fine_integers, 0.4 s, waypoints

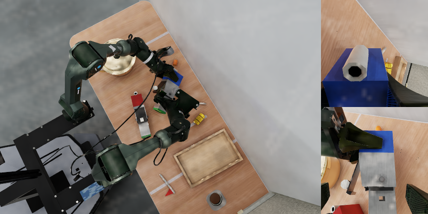R 365 -7 124, 20 69 -69, 49 -68 -54, 97. L 426 70 65, 40 -73 -56, 32 -46 83, 48. Camera 213 -201 1102, 10 18 -98, 87 -49 0
36467,-672,12370,-23316,-5187,-4952,9727,42593,7049,6452,20931,5981,2546,4764

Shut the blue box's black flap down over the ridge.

36682,-451,12377,-23226,-5232,-5075,9869,42283,6710,6747,20701,5962,2373,347
